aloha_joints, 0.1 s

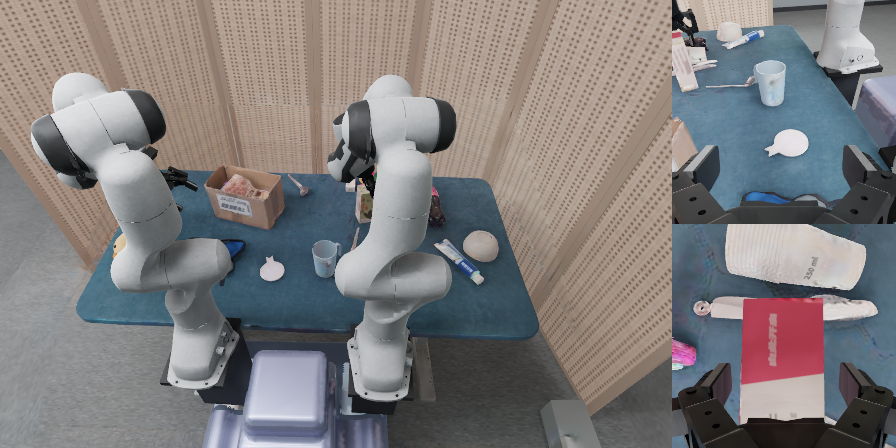R joints 2 11 7 -133 -34 141 63, 522 -222 130, 8 -32 -94, -96 -29 1, 75. L joints 13 1 30 -134 -33 79 109, 311 338 262, -17 -88 -45, -98 19 0, 85. Camera -537 -157 1066, 69 4 -72, 6 -100 0
[0.223, 0.012, 0.515, -2.337, -0.579, 1.378, 1.909, 1.00, 0.030, 0.184, 0.114, -2.322, -0.593, 2.454, 1.106, 0.89]

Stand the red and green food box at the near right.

[0.223, 0.012, 0.515, -2.337, -0.579, 1.378, 1.909, 1.00, 0.030, 0.185, 0.109, -2.328, -0.599, 2.471, 1.112, 0.41]
